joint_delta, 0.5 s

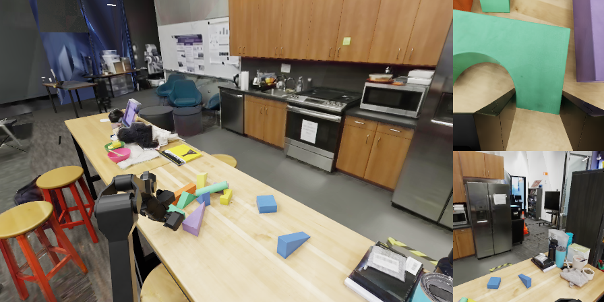R joints 42 119 81 -32 17 39, 376 265 29, 44 0 -90, -1 -100 0, 38. Camera -104 -313 665, 77 48 -43, 52 -86 -3

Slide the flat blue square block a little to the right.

R497506496510499497517
